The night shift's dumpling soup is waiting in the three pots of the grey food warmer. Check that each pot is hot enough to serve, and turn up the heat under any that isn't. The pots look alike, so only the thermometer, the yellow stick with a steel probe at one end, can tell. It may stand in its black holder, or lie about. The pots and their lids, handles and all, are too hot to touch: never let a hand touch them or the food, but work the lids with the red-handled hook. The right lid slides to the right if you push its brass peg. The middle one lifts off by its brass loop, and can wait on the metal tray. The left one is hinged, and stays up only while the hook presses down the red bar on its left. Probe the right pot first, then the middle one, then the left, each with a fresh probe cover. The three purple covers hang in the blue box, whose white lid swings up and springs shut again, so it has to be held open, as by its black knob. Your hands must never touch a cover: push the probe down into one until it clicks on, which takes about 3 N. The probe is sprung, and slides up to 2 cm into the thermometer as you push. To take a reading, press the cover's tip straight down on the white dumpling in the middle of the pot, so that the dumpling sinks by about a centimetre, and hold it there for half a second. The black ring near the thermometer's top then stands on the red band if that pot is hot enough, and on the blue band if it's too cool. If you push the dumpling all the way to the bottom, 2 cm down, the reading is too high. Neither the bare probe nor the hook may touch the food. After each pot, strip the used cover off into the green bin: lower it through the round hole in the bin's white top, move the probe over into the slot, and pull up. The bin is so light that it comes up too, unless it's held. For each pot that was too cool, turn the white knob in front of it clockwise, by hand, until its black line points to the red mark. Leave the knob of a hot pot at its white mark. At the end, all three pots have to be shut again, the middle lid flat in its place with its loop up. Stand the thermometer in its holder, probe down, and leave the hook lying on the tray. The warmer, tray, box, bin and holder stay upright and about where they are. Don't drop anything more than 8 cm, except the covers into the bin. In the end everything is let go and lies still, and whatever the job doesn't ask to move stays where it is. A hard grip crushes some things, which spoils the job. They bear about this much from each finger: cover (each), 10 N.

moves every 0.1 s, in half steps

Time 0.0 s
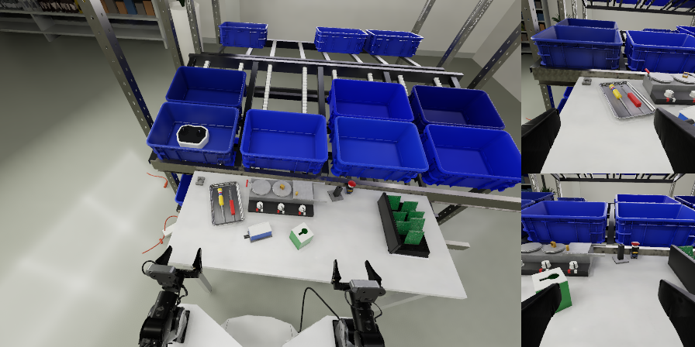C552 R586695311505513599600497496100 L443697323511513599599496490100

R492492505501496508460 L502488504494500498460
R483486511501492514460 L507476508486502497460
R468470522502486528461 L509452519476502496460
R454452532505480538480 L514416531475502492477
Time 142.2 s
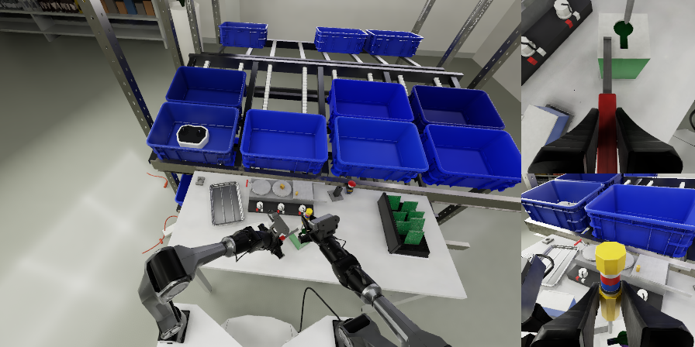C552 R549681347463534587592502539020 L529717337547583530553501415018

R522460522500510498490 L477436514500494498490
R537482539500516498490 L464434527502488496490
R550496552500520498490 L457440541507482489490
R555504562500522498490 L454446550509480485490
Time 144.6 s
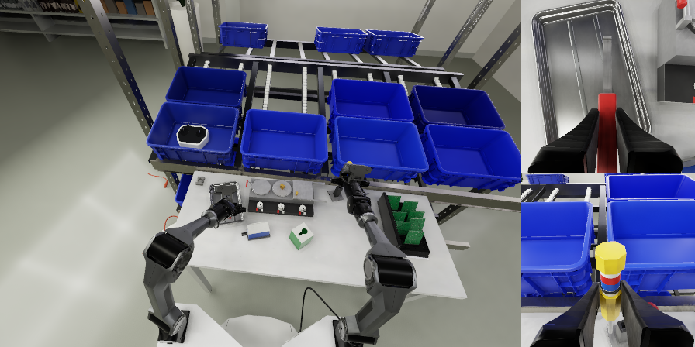C552 R598681400510533594599501489020 L476725377499587549600502498018

R552518546500508500490 L469482570524460498490
R543526537500508500490 L473488562524466500490
R528506520 L483500545520480501490
R517478509508502497490 L492504533516490501490
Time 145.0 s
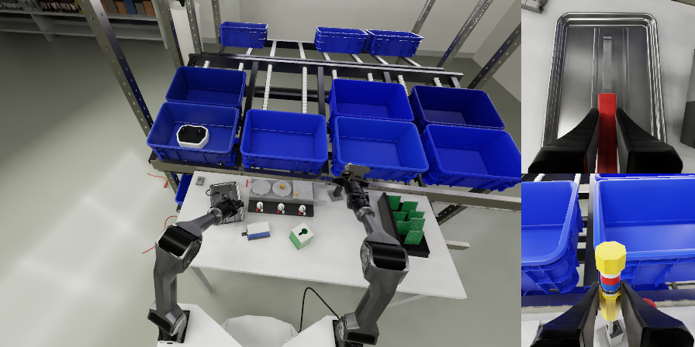C552 R604692406513539591599501485020 L470731385486584553598503521018

R510454503512502497490 L500500524514498499490
R508444501514502497490 L503484520512502499490
R508446501514500495490 L503476516512504499490
R508446501512500497490 L501472516510504501490
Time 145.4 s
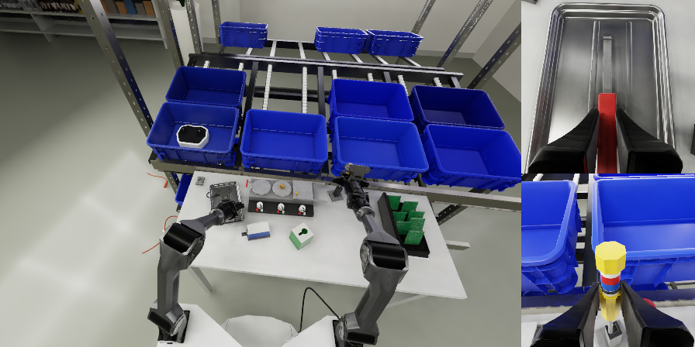C552 R605692407514539591599501485020 L470735386486583553597502522018

R506452500512500499490 L501468516510504501490
R504460498508500497490 L501466516510504501490
R502476498 L501462516512504501490
R500490498 L501458516512504501490
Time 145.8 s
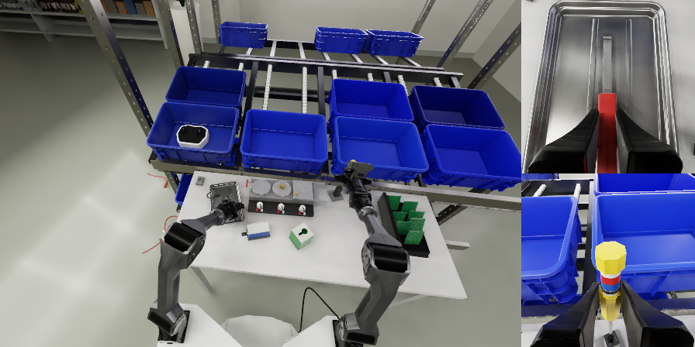C552 R605686407514534593599501485020 L471737386486583553598502522018

R500508500 L499460514510502501490
R500518500 L501458514510502501490
R500520500 L501460514510502501490
R500526500 L503466512508502499490
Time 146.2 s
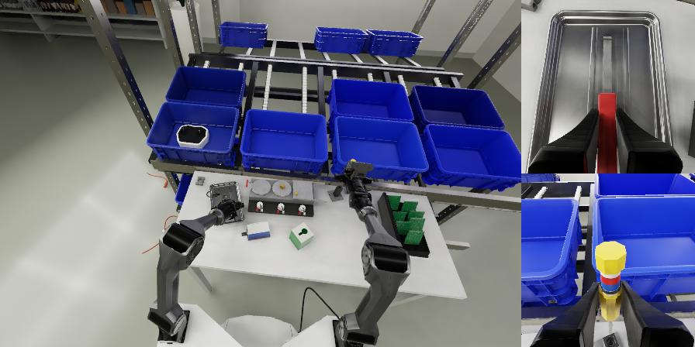C552 R605686407514533593599500485020 L471734387487582556598502521018

R500534500 L503478508
R500538500 L500490504
R500544500
R500540500
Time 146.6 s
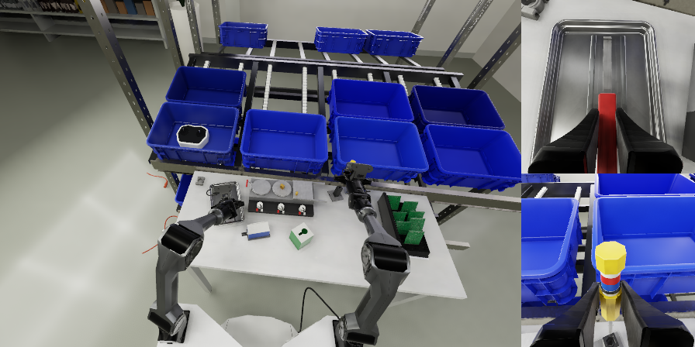C552 R606687407514532594599500485020 L471732388487581557598501520018

R500536500
R500530500
R500526498
R500526498
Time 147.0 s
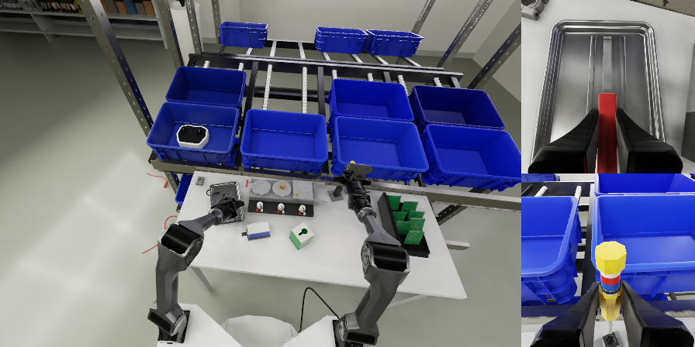C552 R606688407514532594599500485020 L471732388487581557598501520018

R500526498
R500522500
R500516500
R500506500
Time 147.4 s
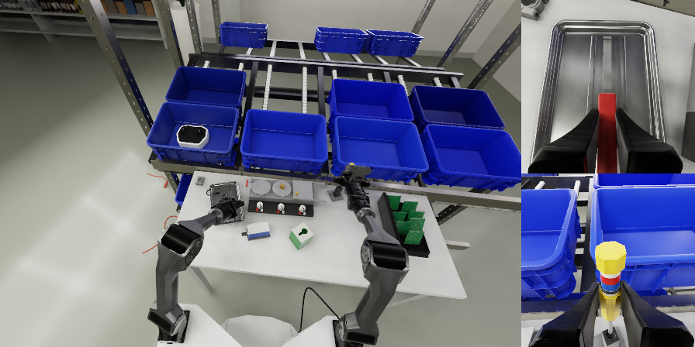C552 R606691407514534593599500485020 L471732388487581557598501520018

hold
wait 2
R498504500 L502506500
R500508500 L502512502
R500518500 L502520502
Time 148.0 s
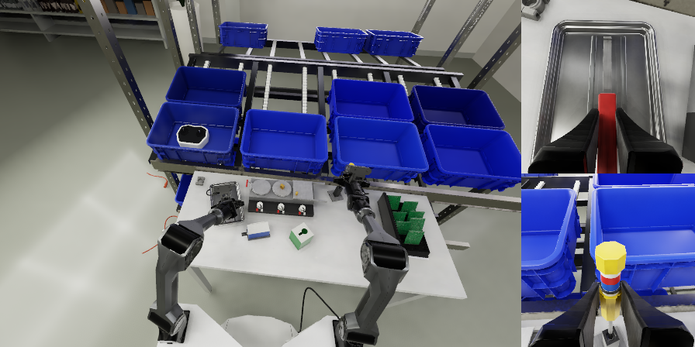C552 R606692407514534593599500485020 L471732388487581558598501521018

R500528500 L502530502
R500540500 L504534502
R500546500 L504534500
R500554500 L504528498
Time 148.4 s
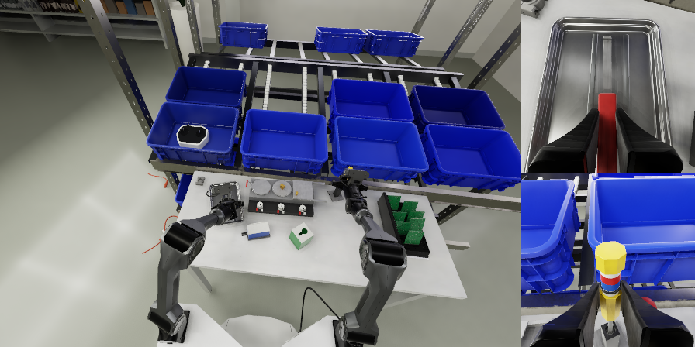C552 R606698407514535593599500485020 L470734389486580558598501522018

R498560500 L504522496
R498560500 L504520494
R498558500 L502520494
R498548500 L502520494
